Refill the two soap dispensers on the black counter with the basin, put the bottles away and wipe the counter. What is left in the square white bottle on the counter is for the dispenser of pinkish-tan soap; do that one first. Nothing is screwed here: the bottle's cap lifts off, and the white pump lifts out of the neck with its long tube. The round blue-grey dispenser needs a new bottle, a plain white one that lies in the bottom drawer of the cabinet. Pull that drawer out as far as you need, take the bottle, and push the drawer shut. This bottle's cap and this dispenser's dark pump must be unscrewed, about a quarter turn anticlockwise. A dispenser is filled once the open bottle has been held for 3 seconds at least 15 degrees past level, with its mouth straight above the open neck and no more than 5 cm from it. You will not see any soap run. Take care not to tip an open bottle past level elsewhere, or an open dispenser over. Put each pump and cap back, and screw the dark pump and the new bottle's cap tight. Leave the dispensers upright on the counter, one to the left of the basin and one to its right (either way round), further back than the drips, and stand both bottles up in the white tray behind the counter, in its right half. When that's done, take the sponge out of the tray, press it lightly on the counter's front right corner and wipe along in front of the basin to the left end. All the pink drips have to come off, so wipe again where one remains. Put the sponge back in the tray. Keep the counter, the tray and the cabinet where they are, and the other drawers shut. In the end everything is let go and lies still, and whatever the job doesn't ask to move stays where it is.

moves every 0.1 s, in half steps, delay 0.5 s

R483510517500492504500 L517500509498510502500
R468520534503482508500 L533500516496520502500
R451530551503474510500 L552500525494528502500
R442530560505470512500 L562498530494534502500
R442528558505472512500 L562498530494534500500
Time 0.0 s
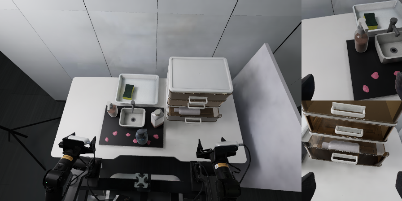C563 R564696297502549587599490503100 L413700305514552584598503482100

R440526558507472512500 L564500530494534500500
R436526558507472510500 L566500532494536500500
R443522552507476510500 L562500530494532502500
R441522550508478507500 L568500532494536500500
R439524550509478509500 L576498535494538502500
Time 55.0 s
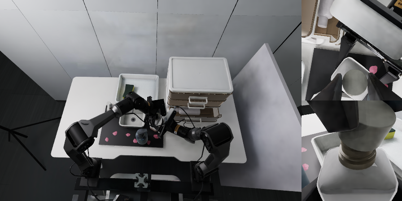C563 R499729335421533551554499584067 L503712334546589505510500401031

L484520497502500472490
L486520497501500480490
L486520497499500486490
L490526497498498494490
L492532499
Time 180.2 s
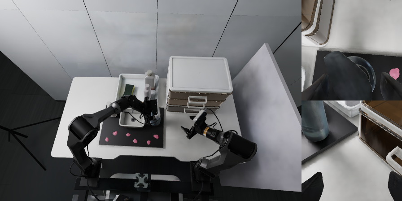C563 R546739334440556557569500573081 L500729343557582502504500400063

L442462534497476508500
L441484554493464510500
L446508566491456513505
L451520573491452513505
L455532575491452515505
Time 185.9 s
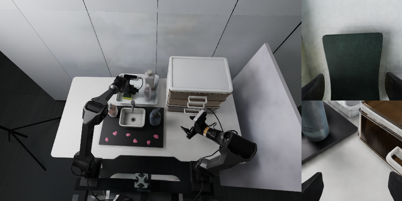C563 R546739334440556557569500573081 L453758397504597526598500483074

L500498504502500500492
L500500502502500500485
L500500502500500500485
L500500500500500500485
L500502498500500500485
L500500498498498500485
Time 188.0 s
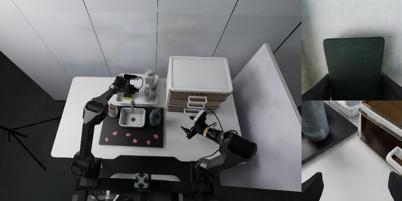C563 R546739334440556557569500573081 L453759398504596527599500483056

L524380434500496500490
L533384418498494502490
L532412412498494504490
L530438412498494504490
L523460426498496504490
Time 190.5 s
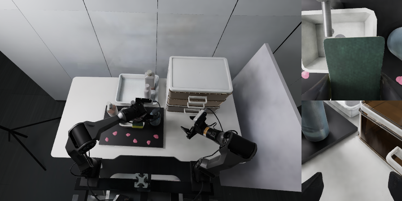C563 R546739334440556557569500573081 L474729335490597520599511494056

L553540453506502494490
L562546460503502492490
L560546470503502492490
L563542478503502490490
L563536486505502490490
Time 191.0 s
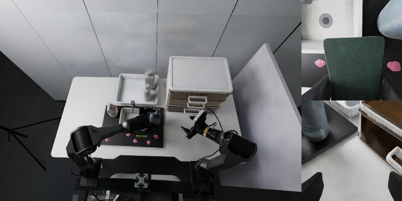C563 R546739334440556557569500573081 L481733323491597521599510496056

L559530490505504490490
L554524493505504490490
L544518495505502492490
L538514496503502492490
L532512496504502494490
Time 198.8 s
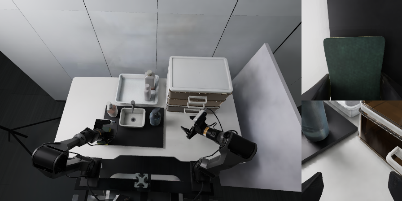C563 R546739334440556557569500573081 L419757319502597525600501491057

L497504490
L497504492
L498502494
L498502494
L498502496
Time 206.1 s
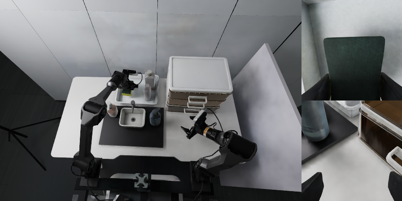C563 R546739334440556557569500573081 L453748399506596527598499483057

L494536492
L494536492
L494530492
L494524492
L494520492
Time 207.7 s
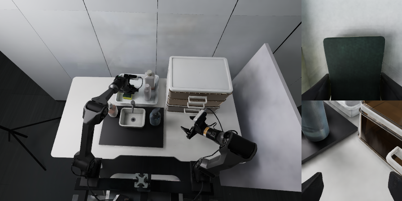C563 R546739334440556557569500573081 L453759398506597525598499483057

hold
hold
L500496502
L500476496
L497454490
L495434484
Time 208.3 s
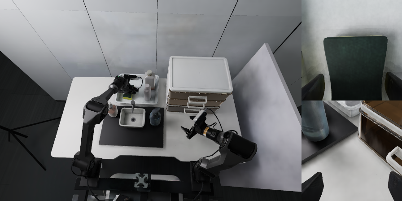C563 R546739334440556557569500573081 L453760398506597524599498483074

L495422480
L495420478
L494424476
L494426474
L494426474
L494430476
L497434478
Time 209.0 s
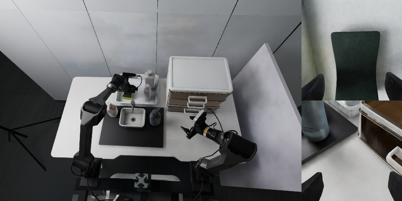C563 R546739334440556557569500573081 L452751397506597525599498483074

L499452486
L504468494
L504480498
L504484498
L504486498
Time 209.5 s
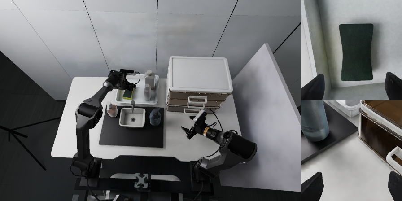C563 R546739334440556557569500573081 L451738393506597524599498484074

L506486500
L504486500
L504490500
L504494498
L504498498
hold
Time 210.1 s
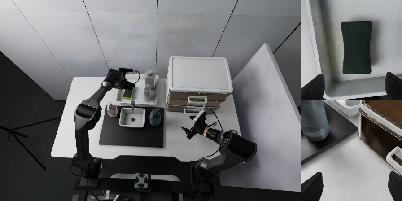C563 R546739334440556557569500573081 L450734392505597524599498484074

hold
hold
hold
hold
hold
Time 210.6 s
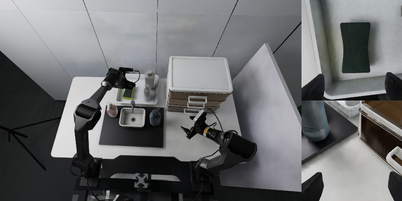C563 R546739334440556557569500573081 L451733392506597525599498484074

hold
hold
hold
hold
hold
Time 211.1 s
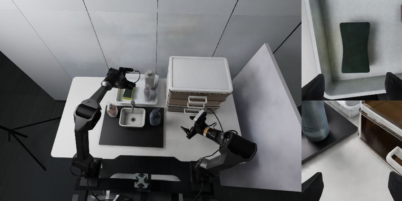C563 R546739334440556557569500573081 L451733392506597525599498484074

hold
hold
hold
hold
hold
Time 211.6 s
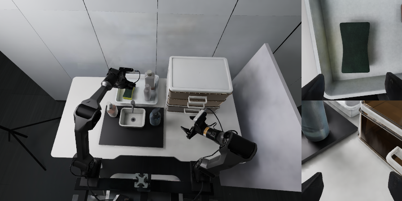C563 R546739334440556557569500573081 L451733392506597525599498484074

done
